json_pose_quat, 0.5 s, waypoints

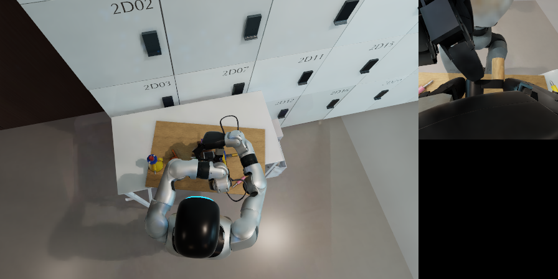R 275 4 208, -68 17 -71, 4 98 20, 47, tips -29 53 137, -29 107 128, -55 42 57. L 260 -14 208, 84 51 -18, -25 8 -96, 32, tips 27 61 128, 32 103 127, 56 43 50. Camera -14 -21 1181, 36 2 -93, 8 -100 1
{"right": {"position": [0.275, 0.004, 0.208], "rotation": [0.368, 0.018, -0.924, -0.100], "gripper": 0.047, "thumb": [-0.029, 0.053, 0.137], "index": [-0.029, 0.107, 0.128], "middle": [-0.055, 0.042, 0.057]}, "left": {"position": [0.260, -0.014, 0.208], "rotation": [0.587, -0.628, 0.442, -0.255], "gripper": 0.032, "thumb": [0.027, 0.061, 0.128], "index": [0.032, 0.103, 0.127], "middle": [0.056, 0.043, 0.050]}}

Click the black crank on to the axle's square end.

{"right": {"rotation": [0.368, 0.017, -0.924, -0.100], "gripper": 0.000, "index": [-0.029, 0.108, 0.128]}, "left": {"position": [0.270, -0.009, 0.206], "rotation": [0.586, -0.631, 0.441, -0.252], "gripper": 0.037, "thumb": [0.027, 0.062, 0.128], "index": [0.032, 0.102, 0.127]}}
